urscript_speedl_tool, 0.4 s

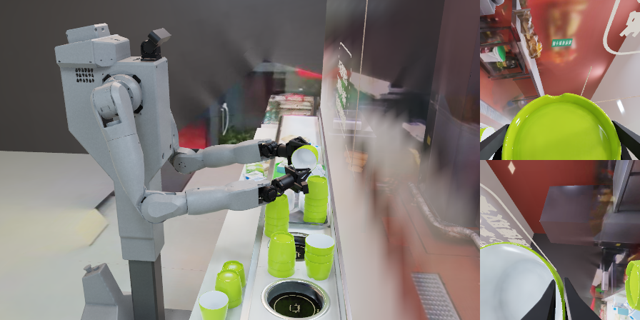R 281 676 1721, 84 -24 49, 19 97 15, 7. L 288 627 1785, 73 -11 -68, -15 -99 1, 85. Base. Camera 989, 0 34 94, 100 0 0

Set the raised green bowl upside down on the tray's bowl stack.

speedl(in_tool([-0.003, -0.017, 0.005, 0.03, -0.01, 0.00]), a=5) # right
rq_move(152) # right
speedl(in_tool([-0.001, -0.017, 0.000, 0.06, -0.01, 0.00]), a=5) # left
rq_move(36) # left
set_base([0.000, 0.000, 0.000])
